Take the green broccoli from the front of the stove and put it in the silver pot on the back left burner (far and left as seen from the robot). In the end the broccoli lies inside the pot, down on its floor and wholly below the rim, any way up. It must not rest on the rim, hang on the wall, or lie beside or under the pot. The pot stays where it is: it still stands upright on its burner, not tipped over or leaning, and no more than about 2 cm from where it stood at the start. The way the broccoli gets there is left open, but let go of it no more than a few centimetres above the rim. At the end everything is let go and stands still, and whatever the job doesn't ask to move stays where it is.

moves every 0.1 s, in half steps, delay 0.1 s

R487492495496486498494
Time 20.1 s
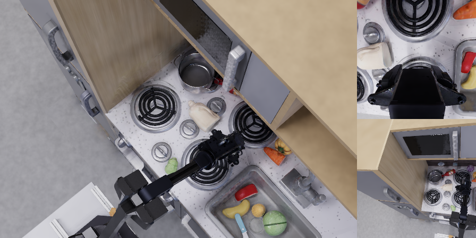C574 R522832328499598519442484580052

R479478489495470496494
R460474486493464495500
R450468484492464493500
R440472482494462493500
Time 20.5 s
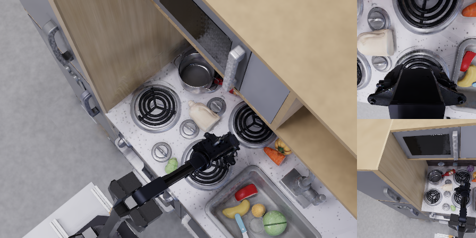C574 R517830326497599516429486570047

R435478480494460493500
R436484478492462493500
R437488481494462493500
R463490489498476495500
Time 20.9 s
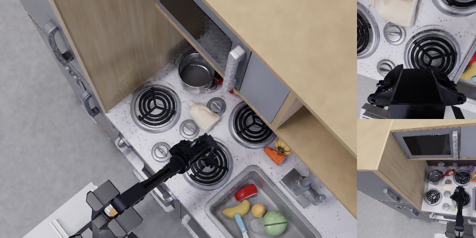C574 R503827321495599510413491549047

R470496490496478494500
R465500486494472493500
R467498491497476497500
R476498495498478495500
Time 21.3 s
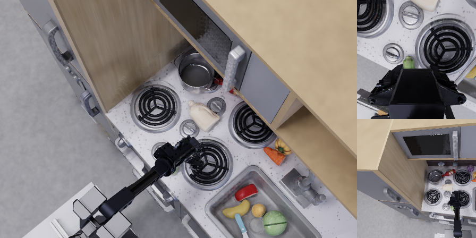C574 R496827319495600506406493534047

R480502492496478494500
R481504492498478495500
R484502496500482496500
R489502495498482495500
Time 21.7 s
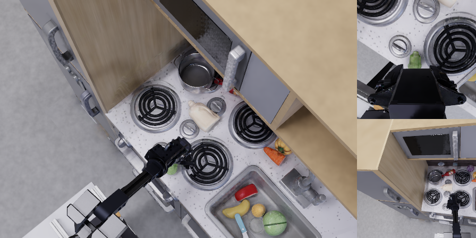C574 R491829317495600503403495522047

R493504497498480495500
R493506497498482495500
R494506498498482495500
R494504498498484495500
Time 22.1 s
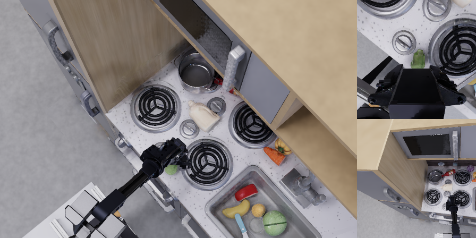C574 R489830316497600501401497511047

R498500499500492496500
hold
R503498499
R503498499
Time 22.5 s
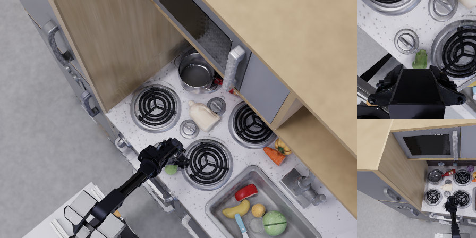C574 R488831316497600500400497507047

R503498499
R504498500
hold
R503496499
R503496499
R502498501
R502498501
R504496500
R504496500
R504520502
R502544501
R500546496
R499540493
R501520498498496499460
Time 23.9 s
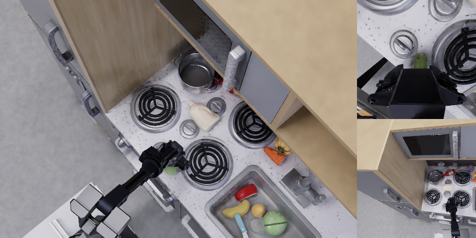C574 R488837316499600502400499507047

R501508498498496499460
R501502498500498500469
R501502498500498500470
R501502498498496499470
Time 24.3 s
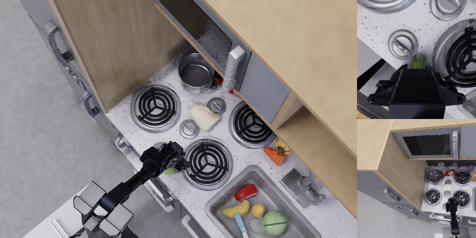C574 R488839316499600501400499507031

R503502499498496499470
R502484501
R501466498
R503444503
R510426513504498495490
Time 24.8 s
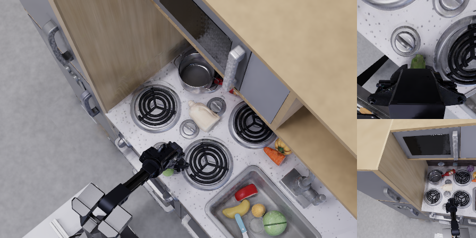C574 R487836315496600499400496506031

R514428523505498493490
R515436528504498495490
R510462519504498495490
R507482509
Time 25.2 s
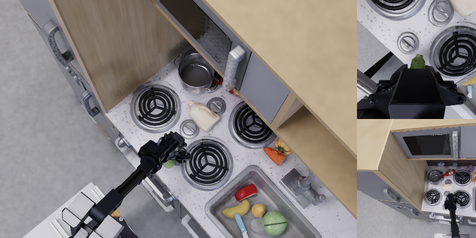C574 R489825318497600500400497504031

R505492504
R505492504
R505492504
R504492502
R504492502
R505492504
R505492504
R504492502
R504492502
R505492504
R506492502
R511474526504500495490
R517454553507502494490
R521454569509502493490
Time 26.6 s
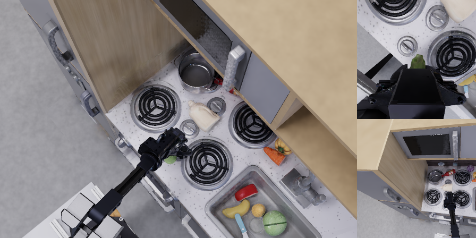C574 R490821322499600502400498504031

R520468568507502494490
R518476561
R518478566503502497490
R519480570506502496490
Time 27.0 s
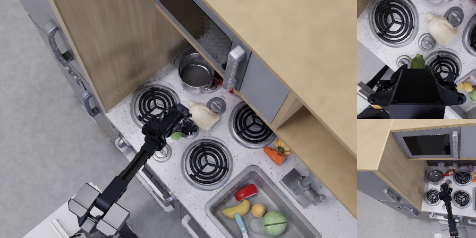C574 R494814335501600507400501506031

R518484566506502496490
R519486564
R520486568503502497490
R518490568506504496490
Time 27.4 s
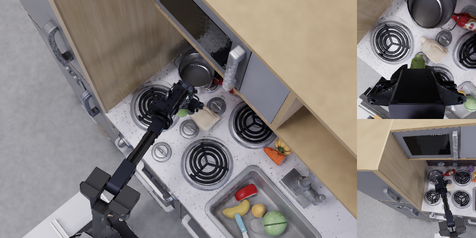C574 R497811347503599510400502507031

R518496568504504495490
R519498570504502495490
R518500568
R519510564503502497490
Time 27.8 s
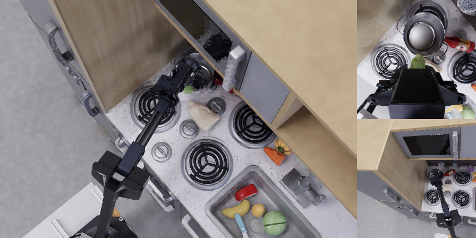C574 R500809361505599514401504509031

R522520567507504494490
R516522552503504497490
R510534534503502497490
R508542523504502495490
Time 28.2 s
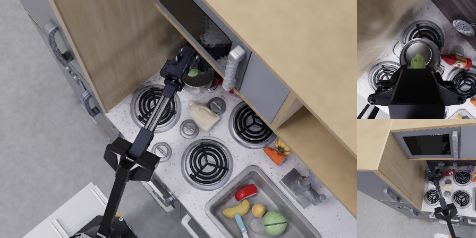C574 R504812373506598517401504511031

R505532515504504495490
R505530504
R502530501
R501528498
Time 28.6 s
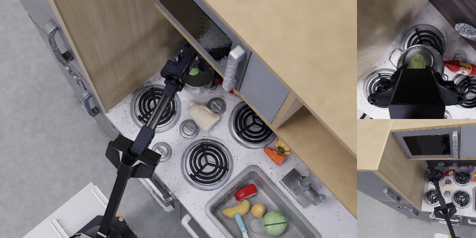C574 R504819376508598520401505513031

R503522499
R503518499
R503516499
R503516499
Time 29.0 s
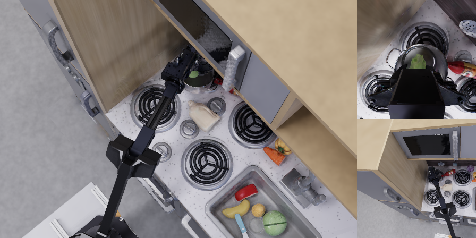C574 R504823376508598520401505513031

R503518499
R503516499
R503510499499500497514
R503504499499500497511
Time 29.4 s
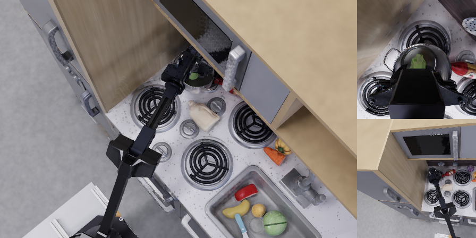C574 R504826376508598520401505513032

R503500499499500497508
hold
hold
hold
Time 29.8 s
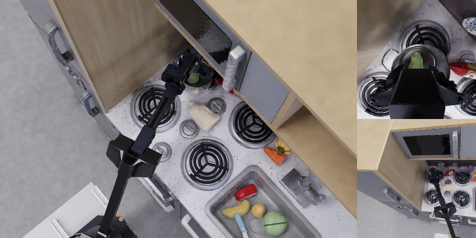C574 R504826376508598520401505513041

hold
hold
hold
hold
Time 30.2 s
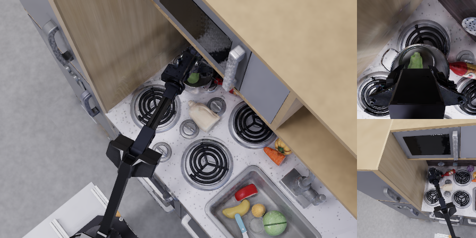C574 R505826376509598519401506513041

R502478501
R500456500
R499434497
R498418495
R486426475505500498511
